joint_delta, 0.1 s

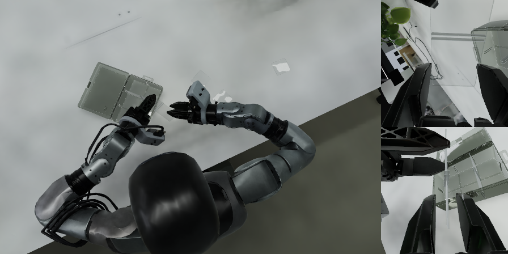R joints -13 -53 10 -36 84 35 5, 238 -44 139, 50 80 -33, 59 -59 -55, 19. L joints -63 68 -65 -39 37 15 -35, 284 8 143, 56 -62 -56, -7 63 -77, 46. Camera 94 -35 846, 11 -5 -99, -39 -92 0

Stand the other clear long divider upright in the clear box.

R476523528516472499499499 L500500500500500500500455
